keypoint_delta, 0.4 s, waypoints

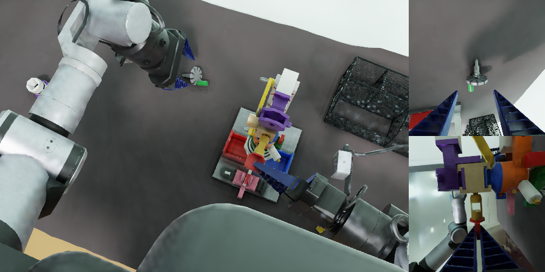R 96 689 182, -79 -1 62, -2 100 -1, 8. L -39 829 445, 38 91 15, 21 -24 95, 61. Camera 892, 0 95 33, 100 0 0

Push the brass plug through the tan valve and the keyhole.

R504500508499509499500493499 L499500500503499504500501496
